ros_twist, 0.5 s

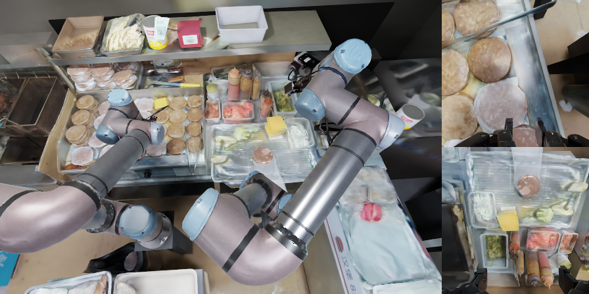R 376 -336 420, 48 1 -88, -2 100 -1, 88. L 383 317 131, 0 0 -100, -96 29 0, 30. Camera -175 -19 1025, 49 -2 -87, -6 -100 -2

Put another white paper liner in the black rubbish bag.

right_twist: {linear: {x: 0.000, y: 0.000, z: 0.000}, angular: {x: 0.00, y: 0.00, z: 0.00}}
right_gripper: {position: 0.088}
left_twist: {linear: {x: -0.010, y: 0.003, z: -0.112}, angular: {x: 0.00, y: 0.00, z: 0.00}}
left_gripper: {position: 0.030}
